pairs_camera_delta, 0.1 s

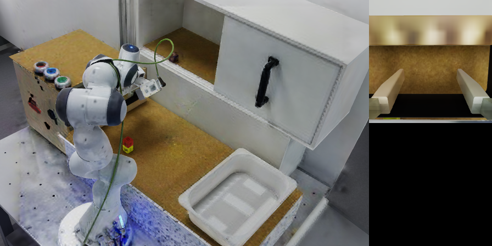R -289 -86 1878, -22 65 72, 66 -45 60, 80. Camera 1287, 7 -76 -65

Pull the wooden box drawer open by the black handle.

position x=+23 y=+18 z=-27 rotation rx=+0.4 ry=-0.2 rz=+0.0
